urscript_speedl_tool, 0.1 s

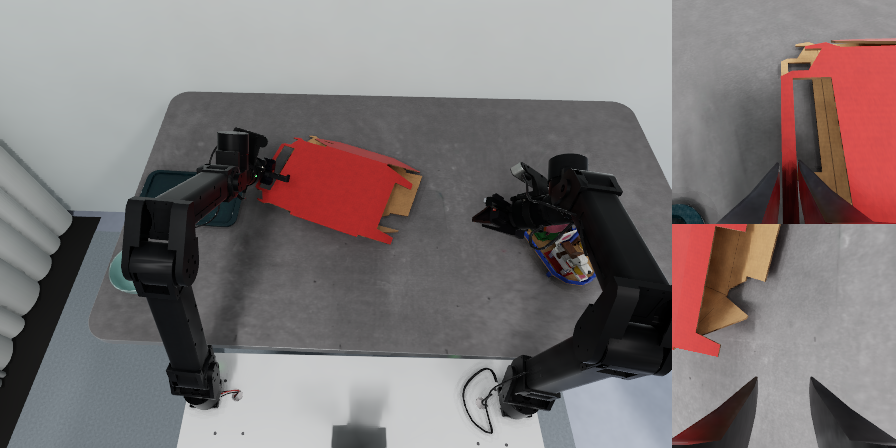R 298 719 452, -55 77 33, 81 59 -3, 29. L -173 778 657, 27 65 71, 93 1 -37, 9. Camera 872, -1 85 53, 100 1 0

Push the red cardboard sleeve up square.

speedl(in_tool([0.034, -0.097, 0.102, 0.14, -0.21, 0.42]), a=5) # right
rq_move(175) # right
speedl(in_tool([-0.033, -0.012, -0.038, -0.27, -0.02, 0.22]), a=5) # left
rq_move(255) # left
